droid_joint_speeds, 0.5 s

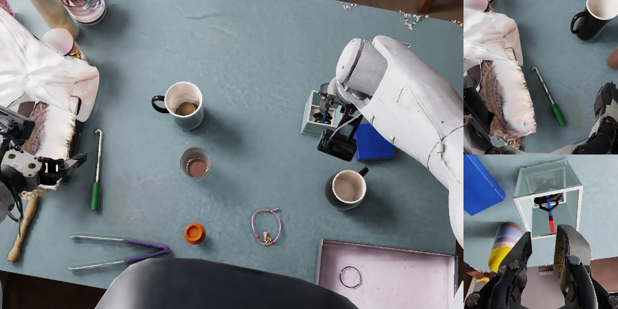R joints 18 -75 -48 -60 -118 -34 -42, 545 -165 129, 9 4 -99, 18 98 5, 26. L joints 109 -79 -123 -133 51 -29 -61, 354 353 221, 78 -21 -59, -26 -97 1, 120. Camera 189 -6 1039, 23 4 -97, 17 -99 0

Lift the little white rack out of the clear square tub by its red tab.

[0.04, -0.12, -0.10, 0.04, -0.20, 0.25, -0.15, 0.79, 0.00, 0.00, 0.00, 0.00, 0.00, 0.00, 0.00, 0.00]
